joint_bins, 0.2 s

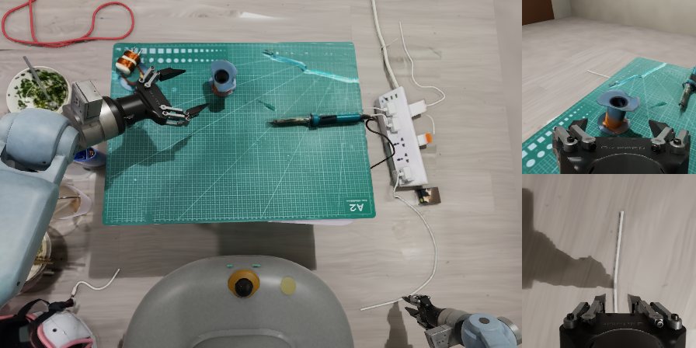R joints -77 54 11 40 -69 25 -13, 18 -509 43, -2 6 -100, 96 28 0, 31. L joints 44 -65 -10 -68 -8 4 44, 559 99 375, 51 -72 -47, -82 -58 0, 86. Camera 293 7 989, 13 -7 -99, -1 -100 7

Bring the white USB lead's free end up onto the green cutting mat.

134 130 125 118 124 130 134 65 128 128 128 128 128 128 128 209
